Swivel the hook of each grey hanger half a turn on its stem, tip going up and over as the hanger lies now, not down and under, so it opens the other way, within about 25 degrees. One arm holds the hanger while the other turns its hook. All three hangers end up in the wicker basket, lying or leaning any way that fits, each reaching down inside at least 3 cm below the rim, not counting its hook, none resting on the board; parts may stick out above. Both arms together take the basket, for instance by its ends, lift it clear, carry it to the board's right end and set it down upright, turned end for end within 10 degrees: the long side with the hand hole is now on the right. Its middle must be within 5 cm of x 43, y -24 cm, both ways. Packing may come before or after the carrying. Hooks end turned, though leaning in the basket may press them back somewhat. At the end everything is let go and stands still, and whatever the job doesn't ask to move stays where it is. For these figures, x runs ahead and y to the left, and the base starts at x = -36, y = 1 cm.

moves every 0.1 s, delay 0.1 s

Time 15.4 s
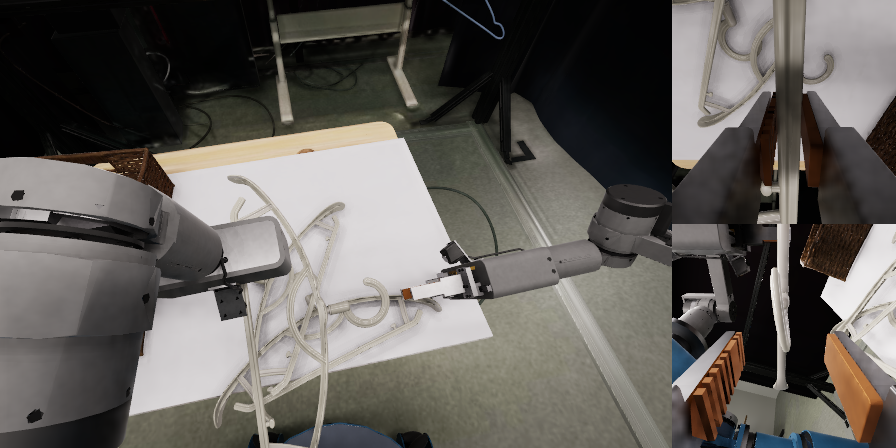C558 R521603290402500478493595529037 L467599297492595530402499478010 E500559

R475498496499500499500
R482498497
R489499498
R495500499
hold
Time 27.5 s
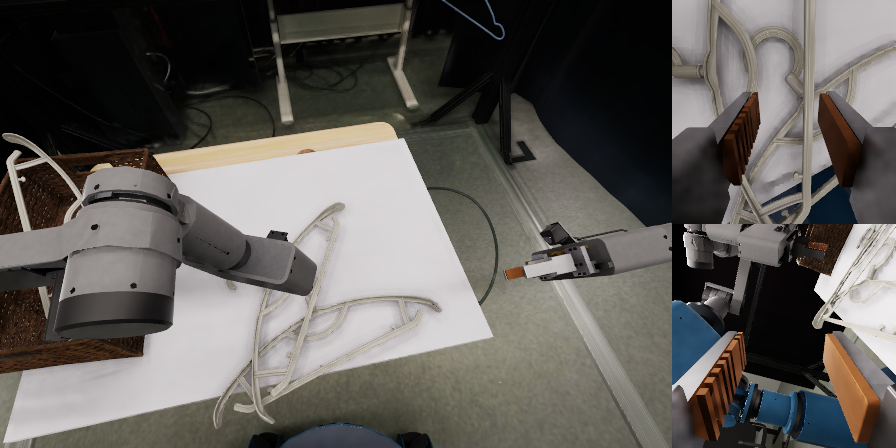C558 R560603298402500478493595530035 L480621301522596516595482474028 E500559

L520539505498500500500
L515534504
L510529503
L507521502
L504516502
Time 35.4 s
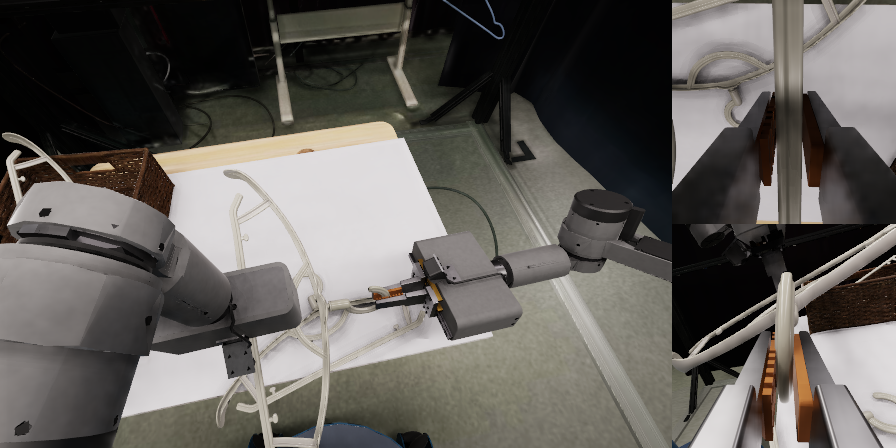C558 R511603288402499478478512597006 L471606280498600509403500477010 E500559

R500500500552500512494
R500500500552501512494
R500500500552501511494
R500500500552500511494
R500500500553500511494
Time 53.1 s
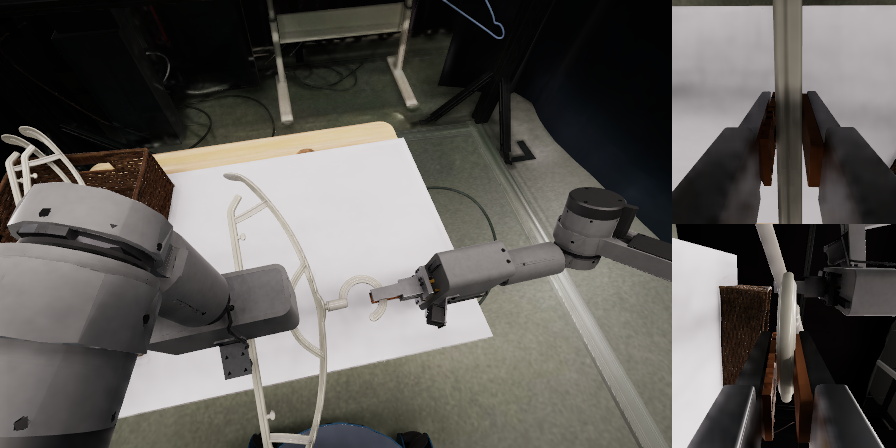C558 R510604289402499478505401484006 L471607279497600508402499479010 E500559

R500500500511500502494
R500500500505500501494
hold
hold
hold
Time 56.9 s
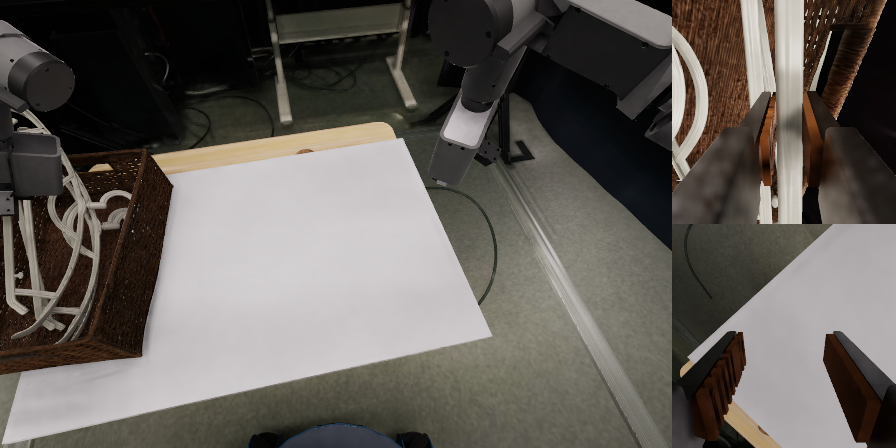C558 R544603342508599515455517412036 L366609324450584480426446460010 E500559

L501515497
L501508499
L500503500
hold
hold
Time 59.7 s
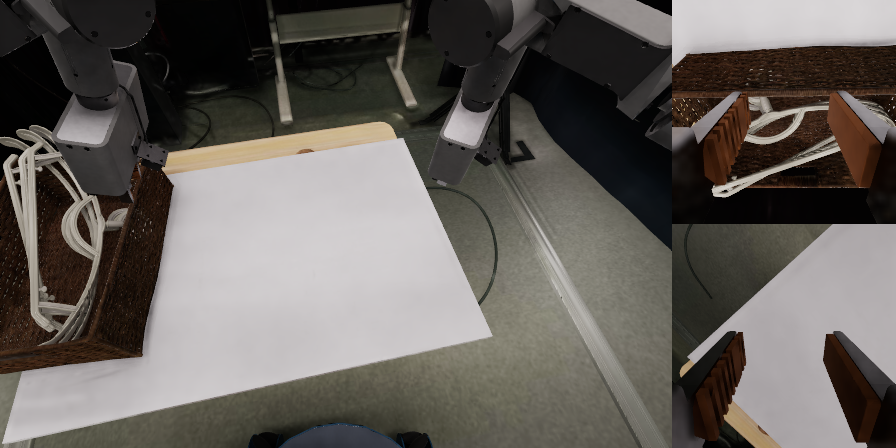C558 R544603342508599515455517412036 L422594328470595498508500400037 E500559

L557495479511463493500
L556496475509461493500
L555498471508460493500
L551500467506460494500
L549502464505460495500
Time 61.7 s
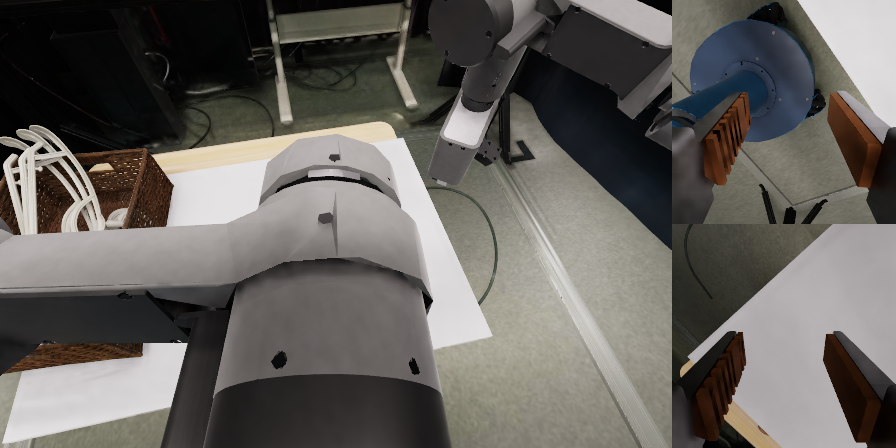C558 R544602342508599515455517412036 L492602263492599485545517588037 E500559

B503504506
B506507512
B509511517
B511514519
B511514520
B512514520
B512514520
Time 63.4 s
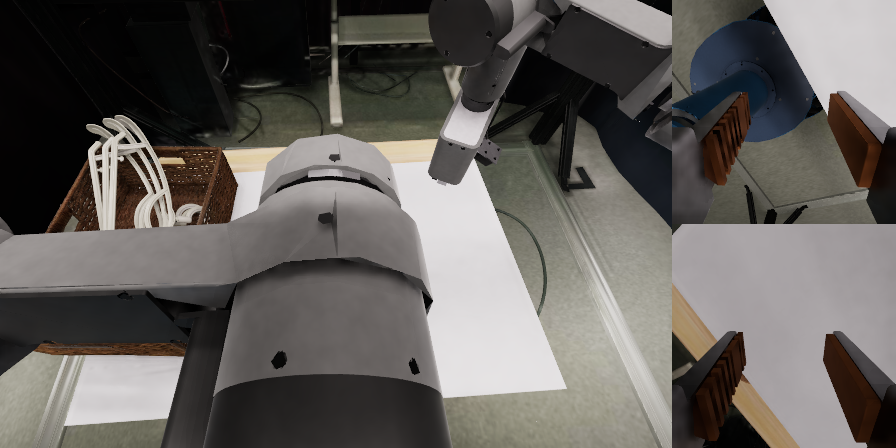C559 R544601338508599515455517412036 L492601259492599485545517588037 E500559

B512514521
B512514521
B512514520
B512514520
B512514520
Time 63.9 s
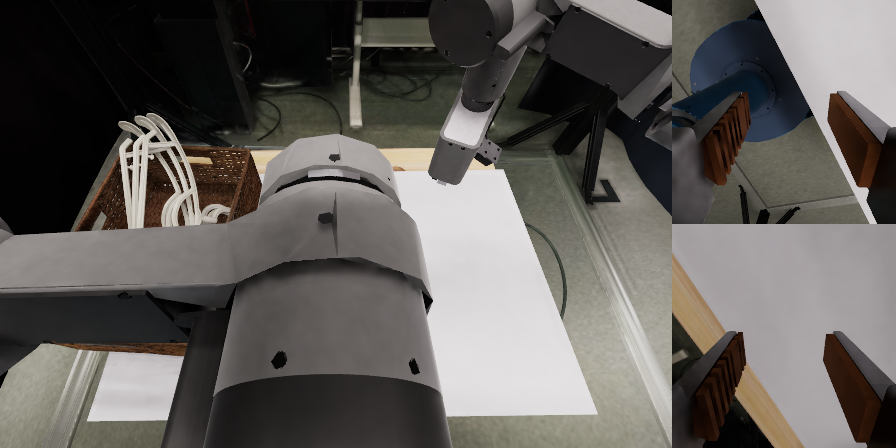C559 R544604339508599515454517413036 L492603260491599485546517587037 E500559

B512514520
B511514521
B511514521
B511514521
B512514520
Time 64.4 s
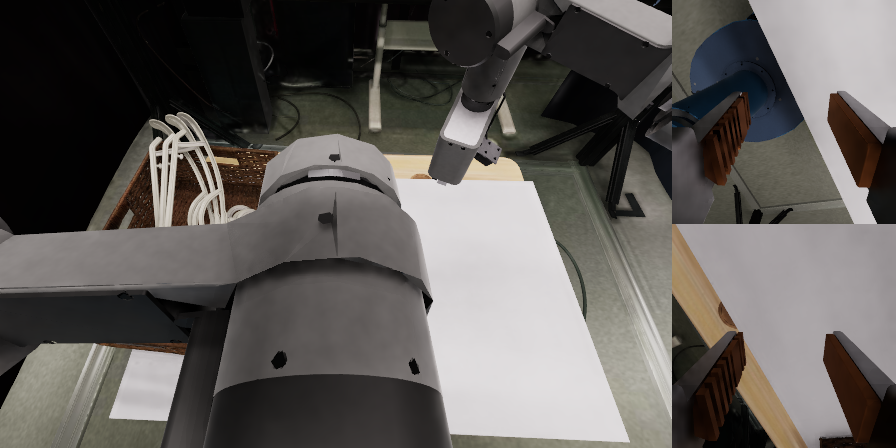C559 R546605339508599515455517412036 L494604260492599485545517588037 E500559

B512514520
B512514520
B512514520
B512514520
B512514521
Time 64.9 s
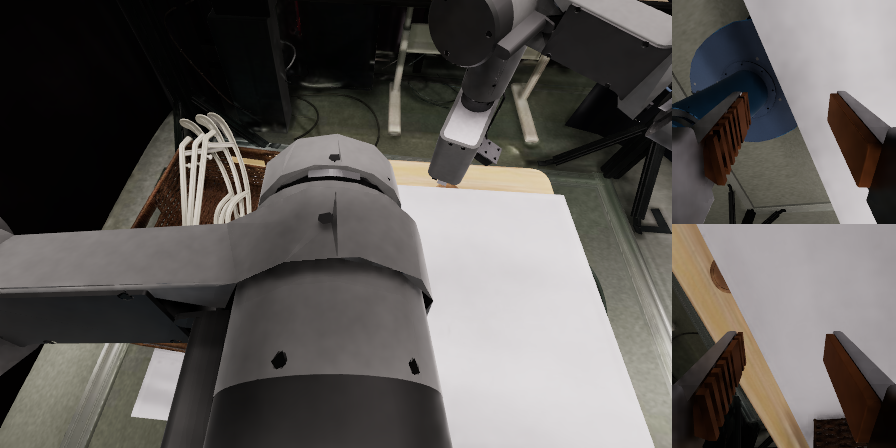C558 R544602338508599515454517413036 L492601260491599485546517587037 E500559

B512514521
B512514520
B512513520
B512513520
B512513520
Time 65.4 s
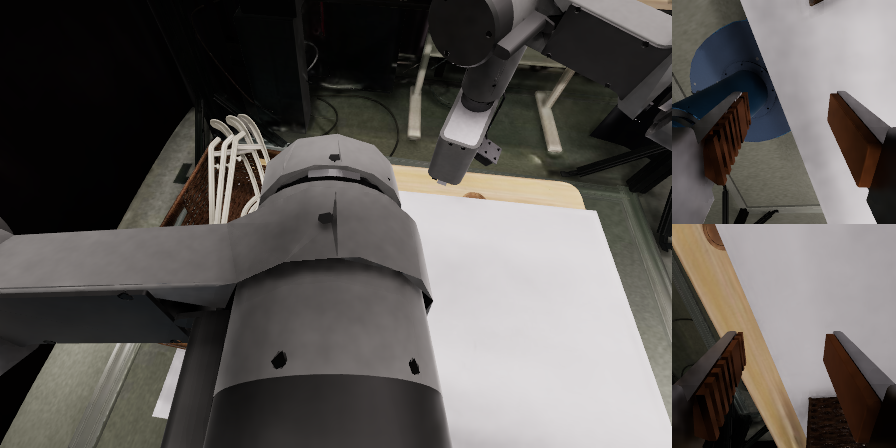C559 R542605342508599515455517412036 L490604262492599485545517588037 E500559

B512514521
B512514521
B512514521
B512514520
B512514520
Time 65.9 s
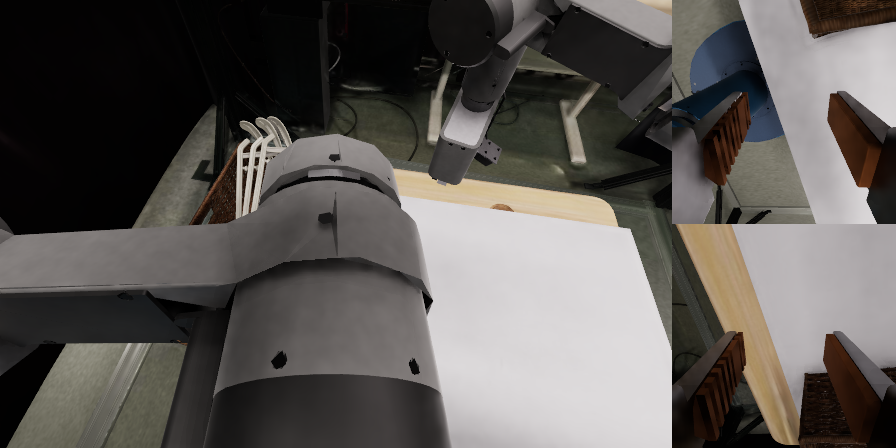C559 R538602338508599515455517412036 L487601259492599485545517588037 E500559

B512514520
B512514520
B512514521
B512514521
B512513520
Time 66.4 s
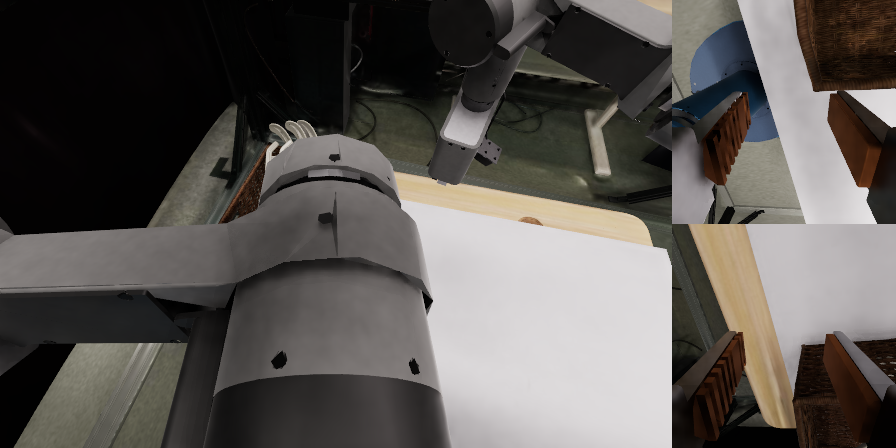C558 R543601336508599515455517412036 L491601257492599485545517588037 E500559

B512513520
B512513520
B512514520
B512514521
B512514521
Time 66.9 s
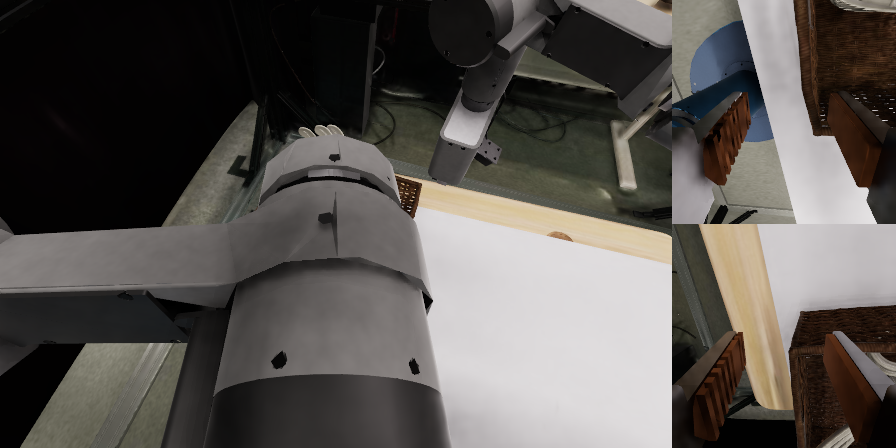C559 R544602338508599515455517412036 L492601259492599485545517588037 E500559

B512514521
B512514520
B512514520
B512513520
B512513520
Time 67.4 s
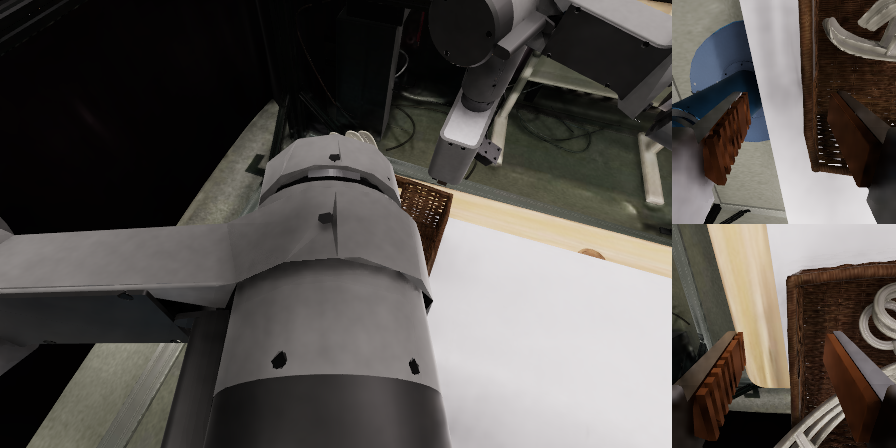C559 R544599334508599515455517412036 L493598255492599485545517588037 E500559

B512513521
B512514521
B509510515
B506507509
hold
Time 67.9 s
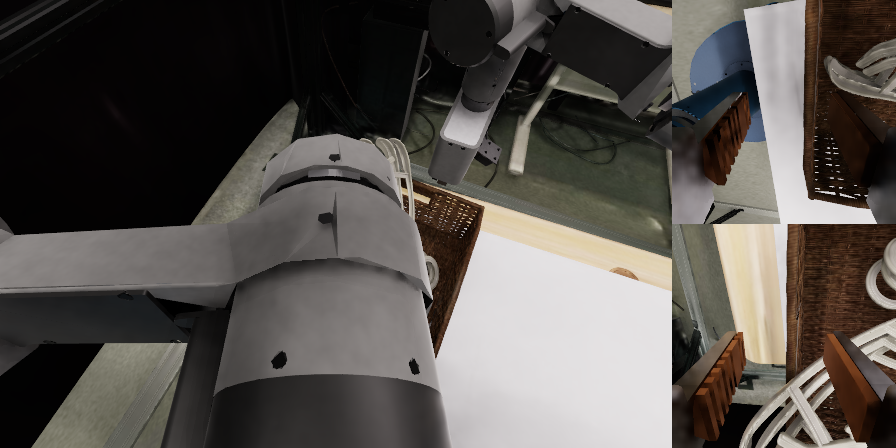C559 R543606340508599515455517412036 L491605261492599485545517588037 E500559

hold
hold
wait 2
R501506500 L503506501
R503513500 L504512502
R505523501 L506522502499501500500
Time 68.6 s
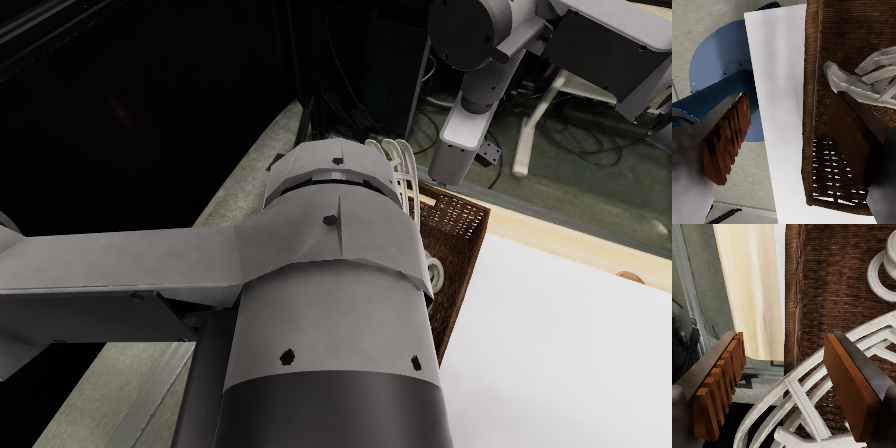C559 R544607339508599515454517413036 L492607261492599485545517587037 E500559

R506529501 L507528502
R504530500 L505529501
R503529500 L503528500
R501524500 L501524499
R501520500 L500520499
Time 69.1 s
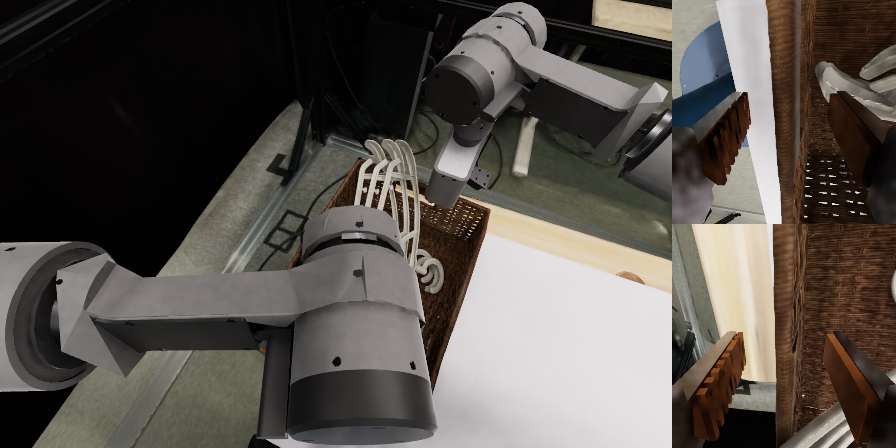C559 R546621340508599515454517413036 L494620262491598485546518587037 E500559

R500512500 L500512500
R500506499 L500506500
R500502499 L500502500
hold
hold
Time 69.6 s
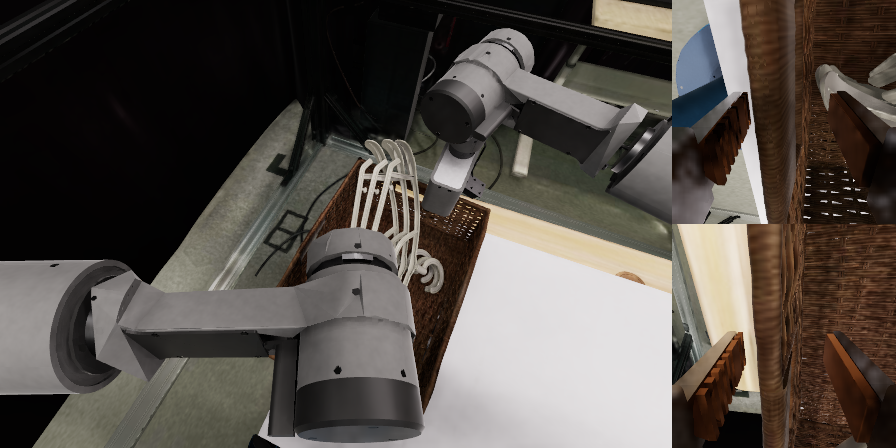C559 R546626339508599515454517413036 L495625262491598484546518587037 E500559

hold
R500500500500500501464 L500500500500501500464
R500500500500500501464 L500500500500501500464
R501501500500500500489 L500500499500500500488
R499501500500499500490 L503501500500500499488
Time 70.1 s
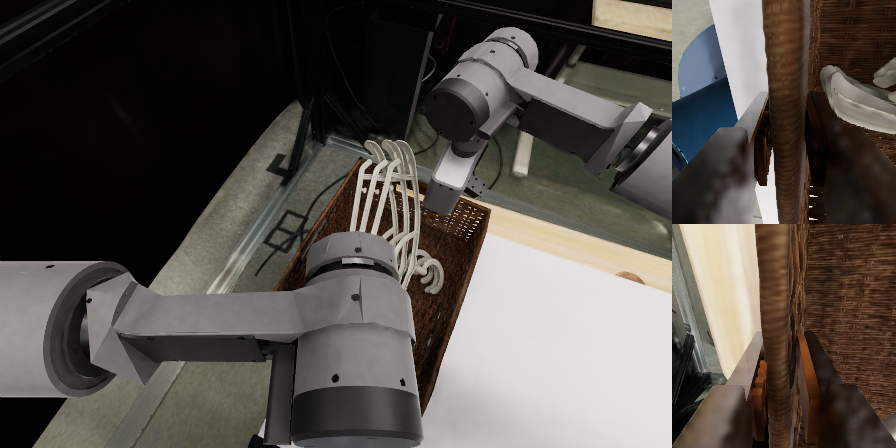C559 R546626340508599515453517413010 L494625261491598484546518587013 E500559

R499500500500499500490 L501499500500501499488
R500500500500500500490
hold
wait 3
R499497499 L500497500
R500494500 L500494500
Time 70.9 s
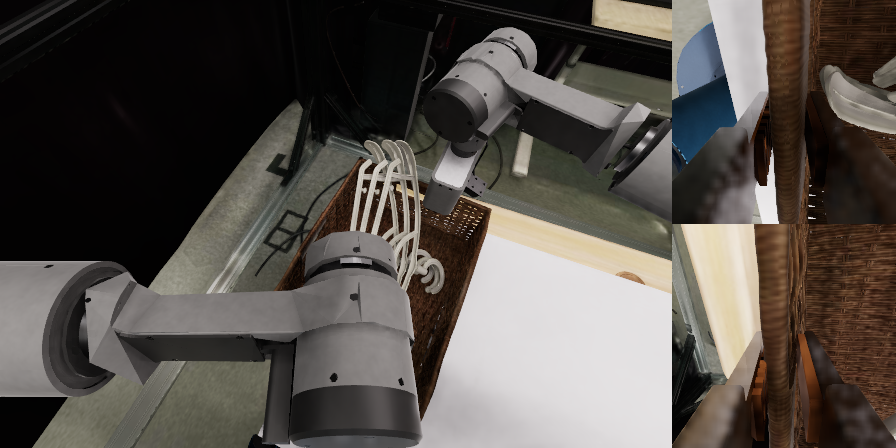C559 R546625340508599515453517413011 L494624261491598484546518587013 E500559

R502491498500501500490 L497490501500502500490
R503487496500503500490 L494487503500503500490
R507486492500508500490 L486486508500508500490
R510486487500512501490 L478487512500512501490
R513488480500517501490 L471489518501517500490
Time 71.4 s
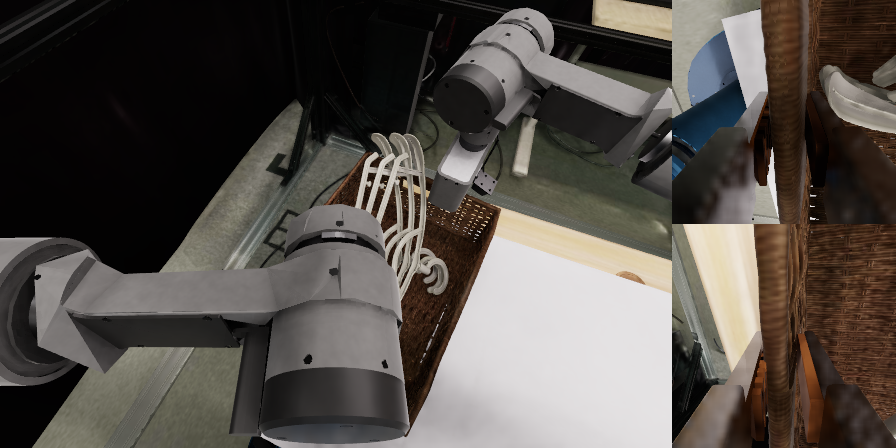C559 R549620337510599514446517418011 L490618262490598485555518582013 E500559

R515490474500520500490 L467491523501520500490
R514492471500521500490 L467492528500521500490
R512492469500522500490 L468492530500521500490
R508492468500522500490 L470492532500521500490
R505492466500522500490 L473492533500521500490
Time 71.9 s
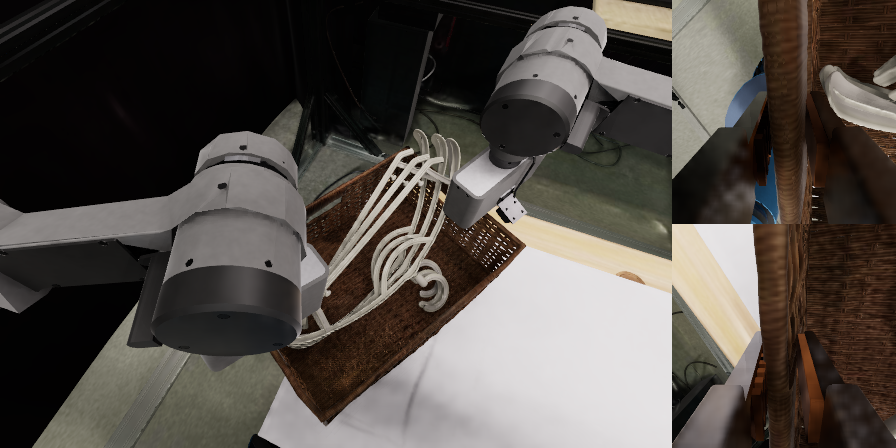C559 R556612320515598509419518444011 L474610273485598489582519554013 E500559

R502492465500522501490 L477493534501521500490
R499492465500522501490 L478493535501521500490
R496493469500519500490 L483493533500518500490
R494494472500516500490 L487494529500515500490
R495496480500512500490 L492496521501510500490
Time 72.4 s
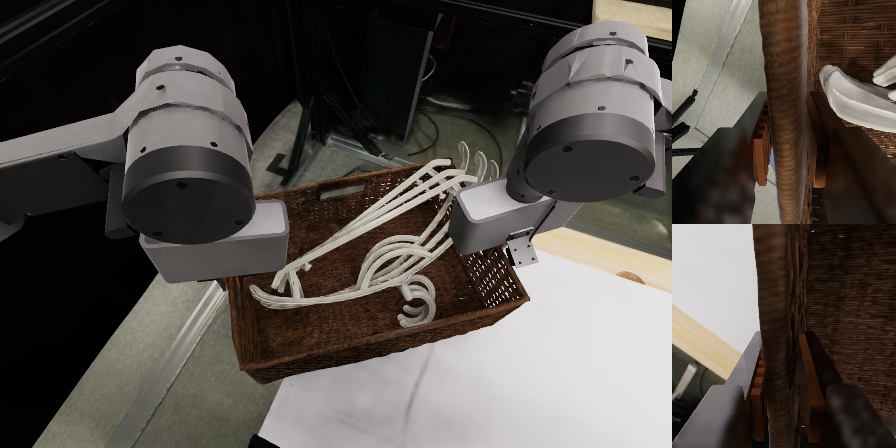C559 R557608302518598503404518480011 L462607291482598496597519518013 E500559

R495497487500508501490 L496497514501507500490
R497498493500504501490 L499498507
R499499498
hold
hold
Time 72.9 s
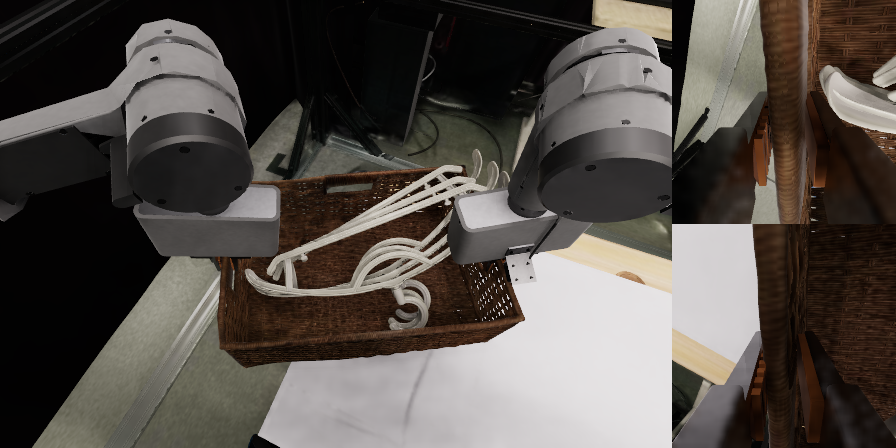C559 R555607298518598501402518491011 L460606297481598498598519508013 E500559

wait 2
B501498494
B502497489
B503496484
B503495481
B503495480
B503494479
B502494479
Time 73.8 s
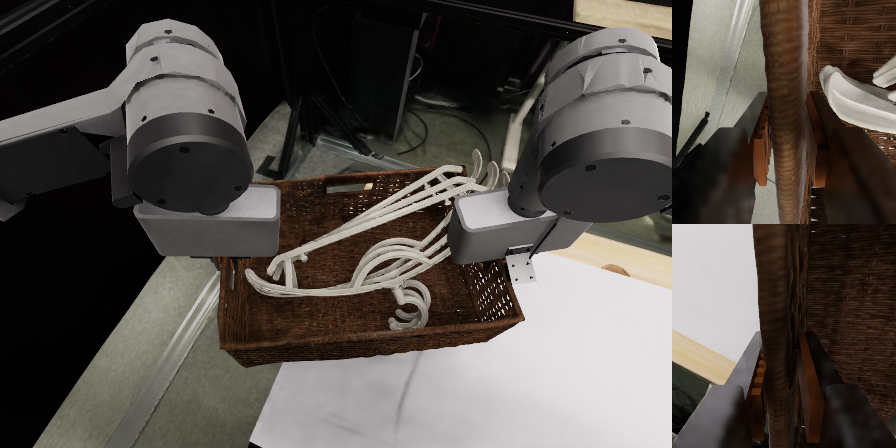C558 R561607298518598501402518491011 L466605298481598498598519508013 E500559

B502494479
B503494480
B503494480
B503494480
B503495480
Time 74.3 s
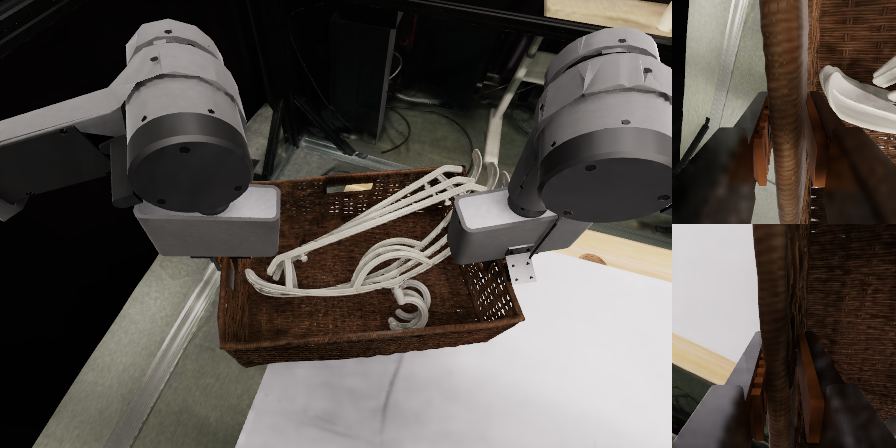C559 R556609297518598500402518492011 L460607297481598499598519507013 E500559

B503495479
B503495479
B503494479
B503494479
B503494479
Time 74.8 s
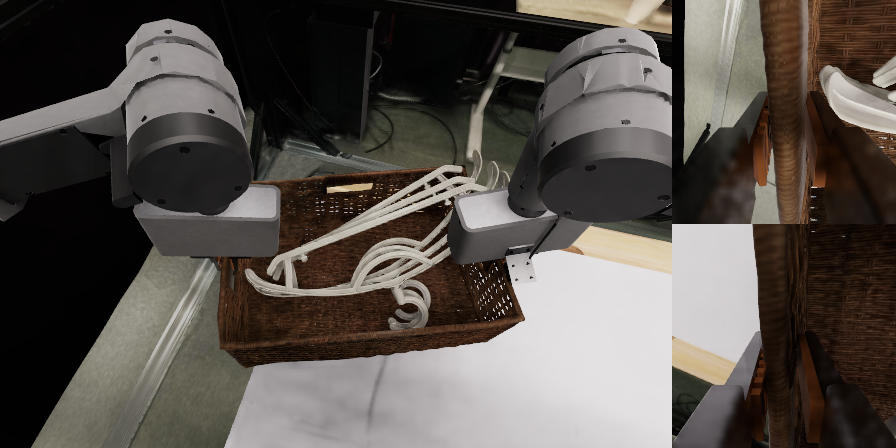C559 R557605303518598501402518491011 L462604302481598498598519508013 E500559

B503494480
B503495480
B503495480
B502495480
B502494479
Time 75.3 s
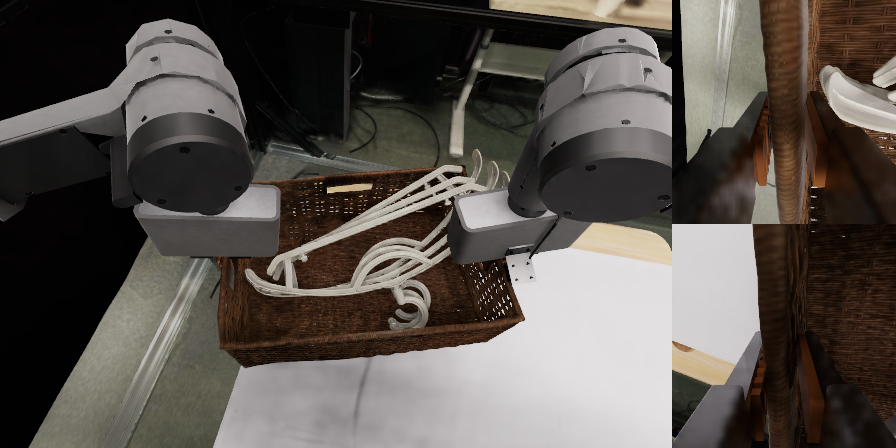C559 R557604296518598501402518491011 L462603296481598498598519508013 E500559

B503494479
B503494479
B503494479
B503495479
B503495480
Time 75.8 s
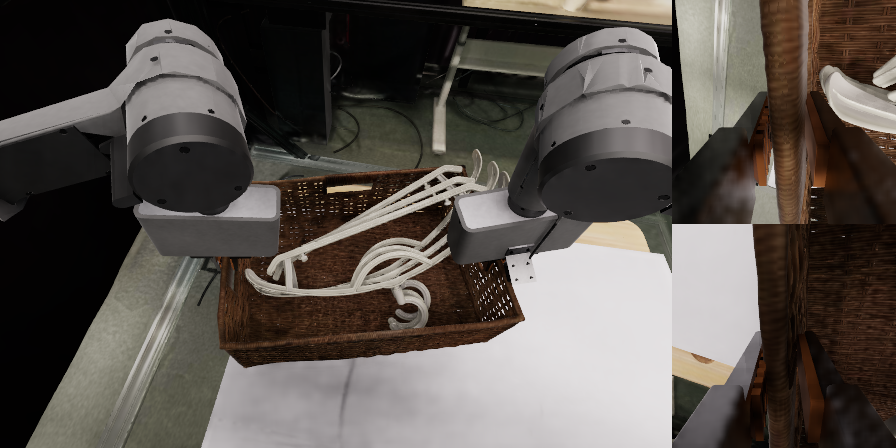C558 R557606298518598500402518492011 L461604298481598499598519507013 E500559

B503495480
B503494480
B503494480
B503494479
B503494479
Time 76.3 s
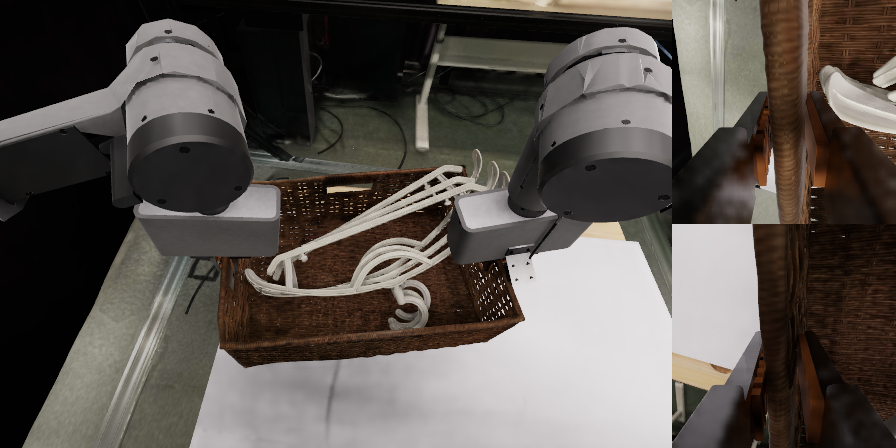C559 R557607297518598501402518491011 L462605296481598498598519508013 E500559

B503495479
B503495479
B503495480
B503494480
B503494480
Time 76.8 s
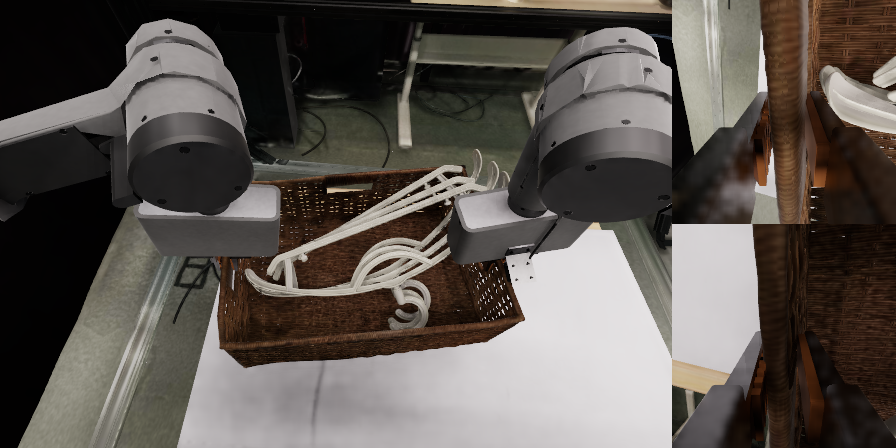C559 R553609299518598500402518492011 L458608299481598499598519507013 E500559

B503494480
B503495479
B503495479
B503495479
B503494479
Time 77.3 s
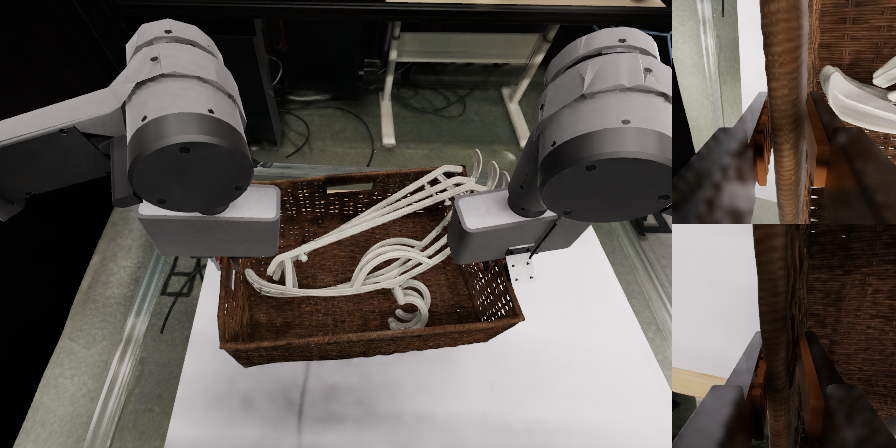C559 R556607293518598500402518492011 L461606294481598499598519507013 E500559

B503494480
B503494480
B503495480
B503495480
B503495479
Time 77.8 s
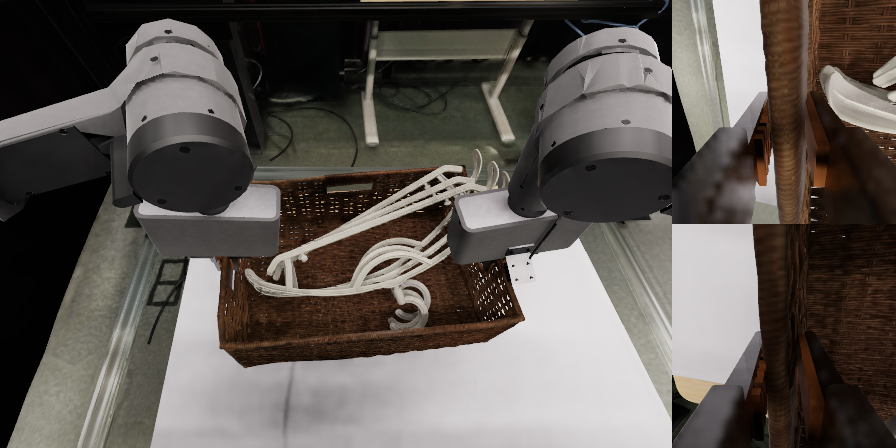C559 R553606294518598501402518491011 L457605293481598498598519508013 E500559

B503495479
B503494479
B504494479
B504494479
B504495480
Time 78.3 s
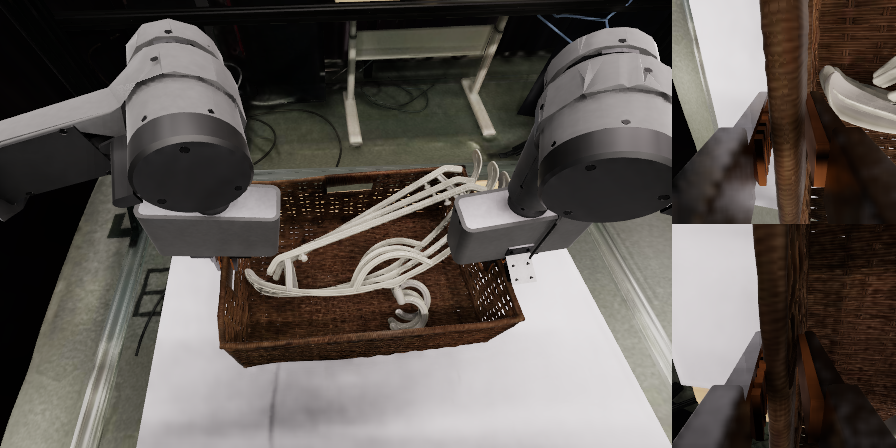C559 R553612294518598501402518492011 L458610294481598499598519508013 E500559

B503495480
B503495480
B503495480
B503495479
B503494479
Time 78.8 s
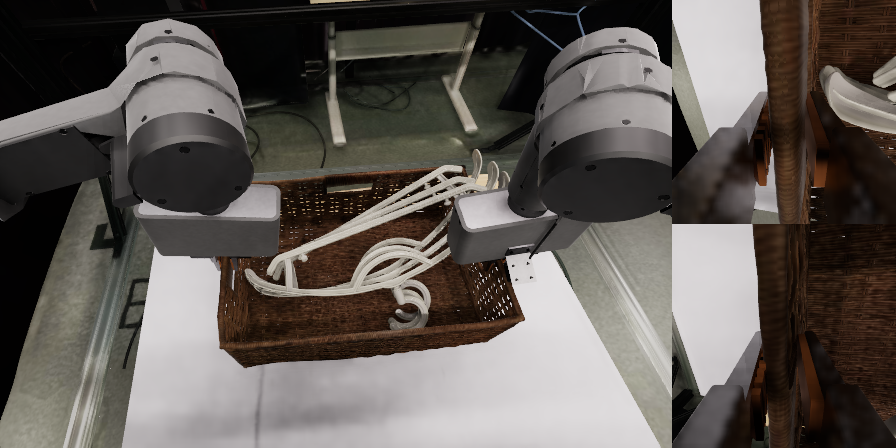C558 R557606297518598501402518491011 L462604297481598498598519509013 E500559

B503494479
B503494479
B503495479
B503495480
B503495480
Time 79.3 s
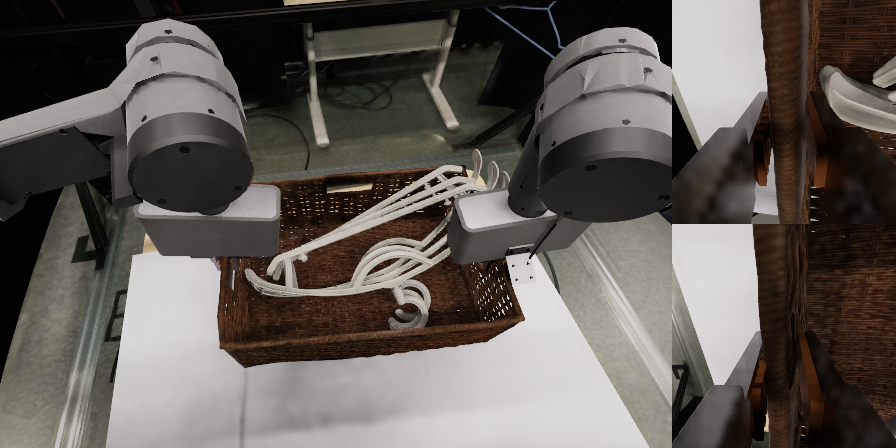C559 R557606297518598501402518492011 L461605297481598499598519508013 E500559

B504495480
B504495480
B504495479
B503495479
B503495479
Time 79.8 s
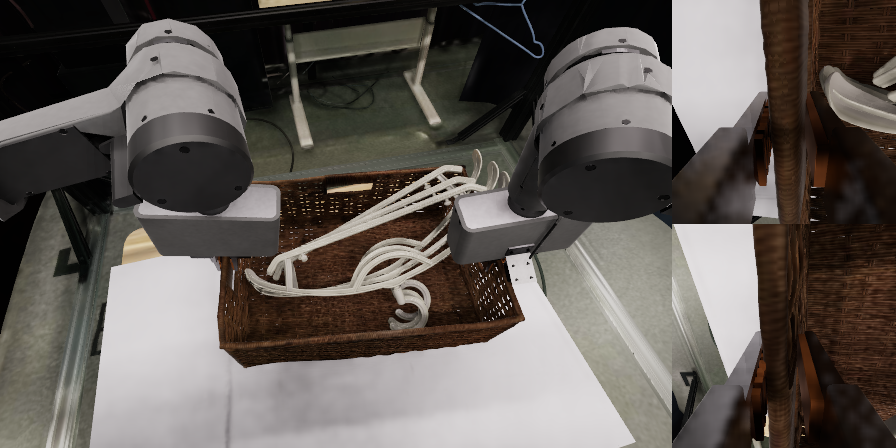C559 R554606300518598500402518492011 L459604301481598499598519507013 E500559

B503494479
B503494480
B503494480
B503495480
B503495480
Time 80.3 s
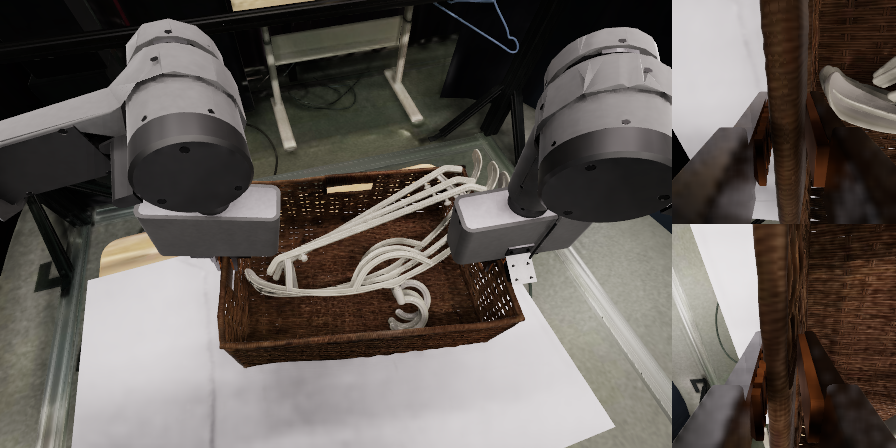C559 R557607296518598501402518491011 L461605296481598498598519508013 E500559

B504495479
B504495479
B504495479
B503495479
B503495480
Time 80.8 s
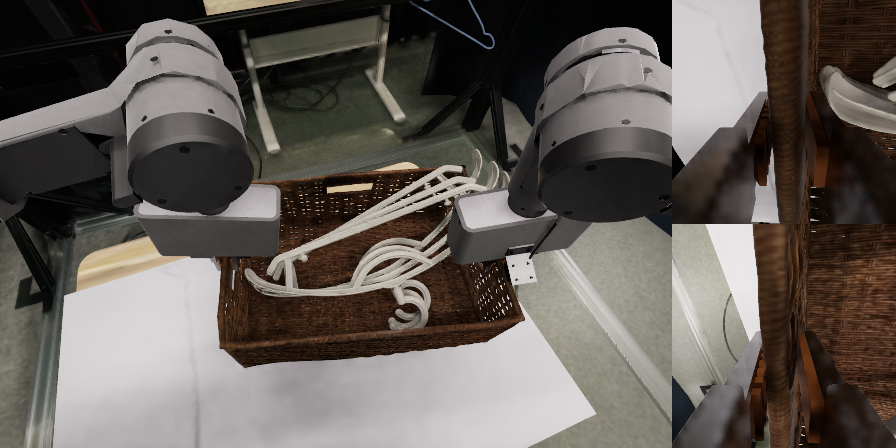C559 R557607295518598500402518492011 L462605295481598499598519507013 E500559

B503495480
B503495480
B503495479
B503495479
B504495479
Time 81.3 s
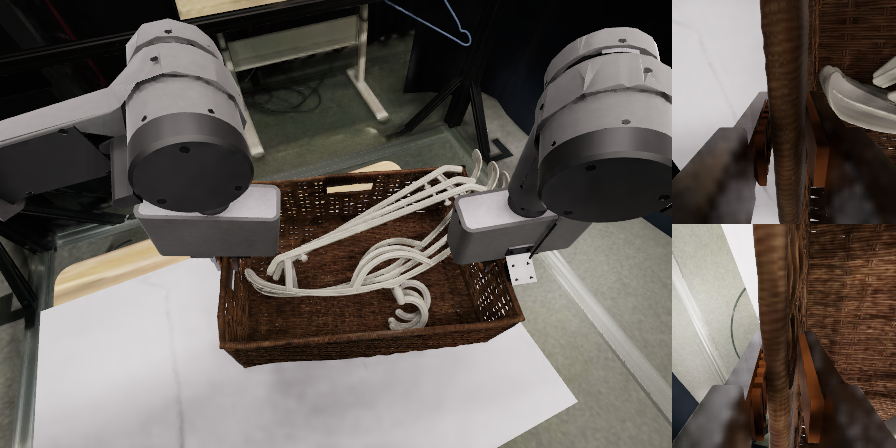C558 R556607293518598501402518491011 L461605292481598498598519509013 E500559

B504495479
B504495480
B503495480
B503495480
B503495480
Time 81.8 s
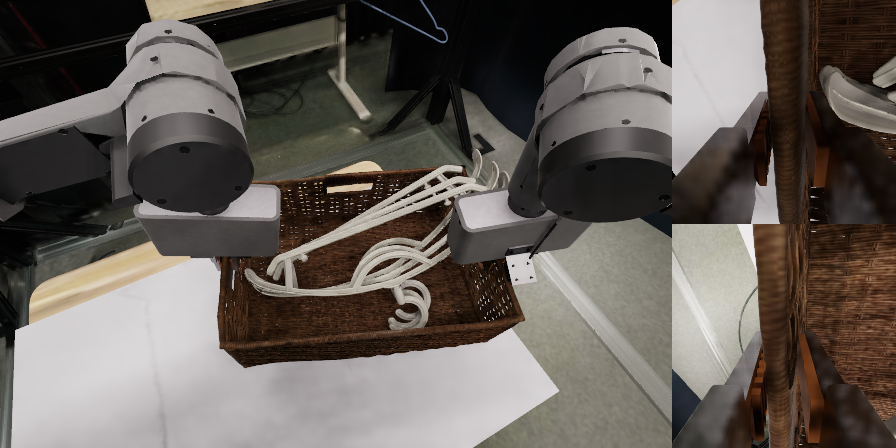C559 R557606298518598500402518492011 L462605298481598499598519508013 E500559

B503495479
B503495479
B503495479
B504495479
B504495479
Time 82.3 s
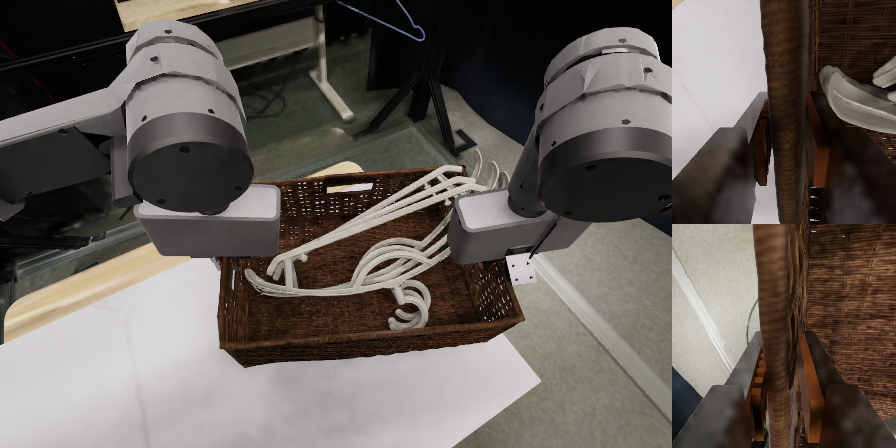C559 R558611298518598501402518492011 L463610298481598499598519508013 E500559

B504494480
B503495480
B503495480
B503495479
B503495479
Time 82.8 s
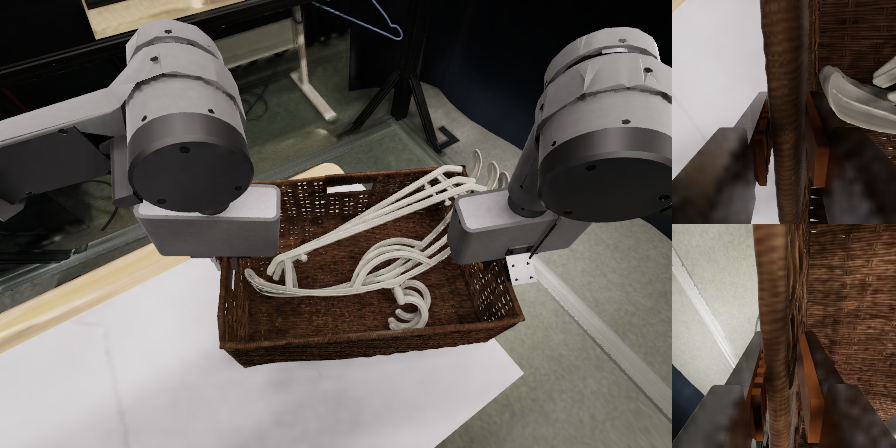C558 R556606300518598501402518491011 L461604299481598498598519508013 E500559

B503494479
B503494479
B503494480
B503495480
B502495480
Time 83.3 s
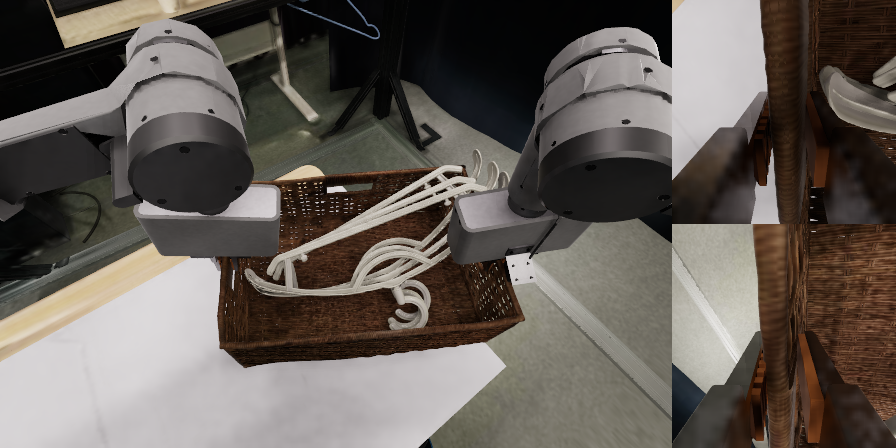C559 R552606301518598500402518492011 L457605301481598499598519508013 E500559

B502495480
B502495479
B502494479
B502494479
B502494479
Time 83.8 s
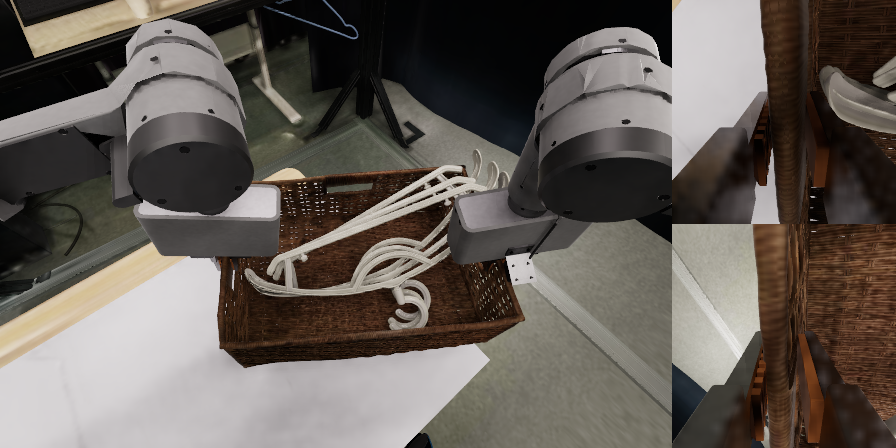C558 R555607297518598500402518492011 L460606297481598499598519507013 E500559

B503494479
B503494480
B503494480
B502494480
B502495479
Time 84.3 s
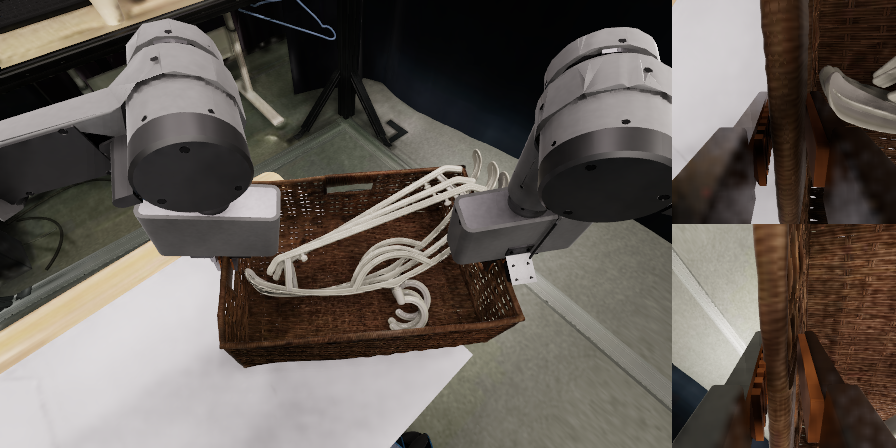C559 R556605297518598500402518492011 L461604298481598499598519507013 E500559

B501496485
B501497491
hold
hold
hold
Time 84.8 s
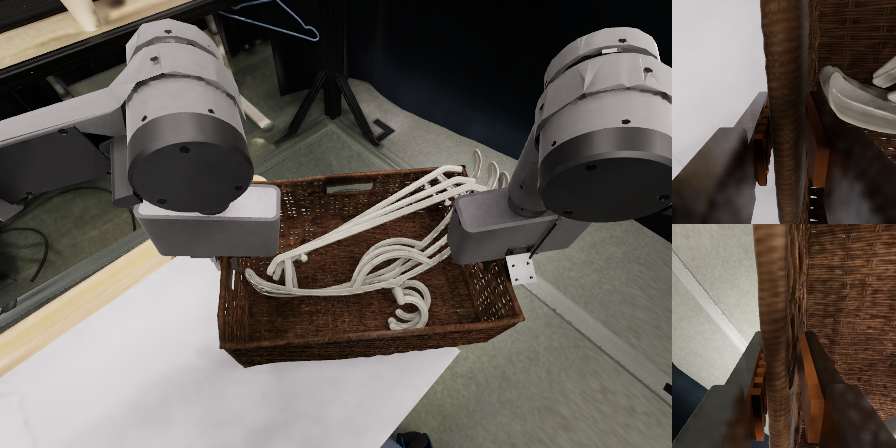C560 R553609297518598501402518490011 L457608295481598498598519509013 E500559

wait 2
R497500492500504500490 L498501504500502499490
R494501485500507501490 L495502508500505499490
R487504478500511501490 L491504516500509500490
R482506474501515500490 L489506522500513500490
R475507468500518500490 L488508528500517500490
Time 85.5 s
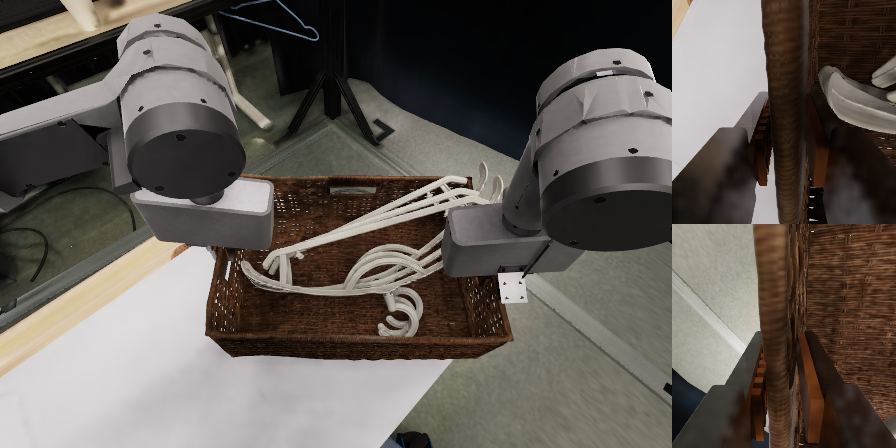C560 R549610289518598498402518504011 L454609301482598500598518497013 E500559

R469508464500521500490 L488509532500520500490
R464508464500522500490 L491509532500521500490
R462508465500521500490 L493509532500521500490
R460509467500521500490 L497509531500521499490
R457509469500521500490 L499509529500521499490
